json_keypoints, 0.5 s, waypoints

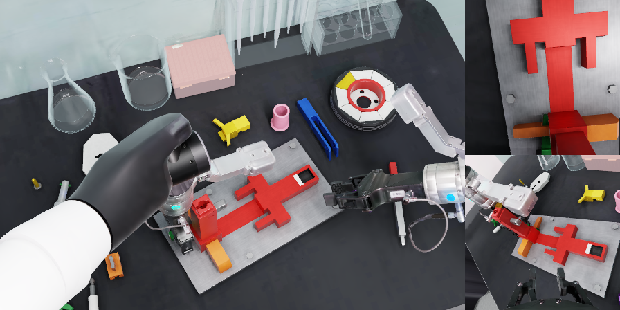R 442 -157 141, 30 81 -50, 61 -57 -55, 29. L 478 91 27, -1 5 -100, -97 -24 0, 13. Camera 93 86 1089, 42 -10 -90, -23 -97 0
{"right": {"points": [405.4, -255.0, 200.3, 426.9, -143.6, 154.1, 457.1, -171.4, 127.1]}, "left": {"points": [479.3, 85.4, 147.2, 462.0, 87.3, 27.3, 494.3, 95.4, 27.4]}}

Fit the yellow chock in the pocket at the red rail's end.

{"right": {"points": [405.0, -254.4, 199.6, 426.9, -143.2, 153.3, 456.5, -170.6, 126.7]}, "left": {"points": [480.2, 85.4, 151.2, 454.8, 85.3, 31.5, 501.5, 97.4, 31.2]}}
